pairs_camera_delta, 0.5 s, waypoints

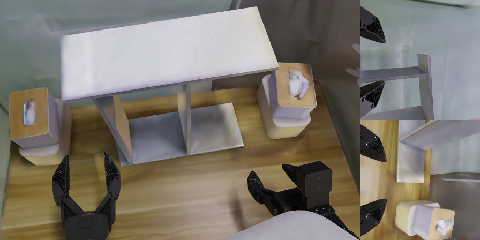R 207 117 730, -15 -38 91, 98 -20 8, 71. L -190 72 627, -8 -99 11, 99 -7 9, 70. Camera 886, 0 -42 -91

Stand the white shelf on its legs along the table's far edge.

R: position x=-180 y=-64 z=+12 rotation rx=-0.7 ry=+0.8 rz=+2.3 grip=-10 | L: position x=+46 y=-41 z=-10 rotation rx=+21.7 ry=-1.9 rz=-3.4 grip=-11
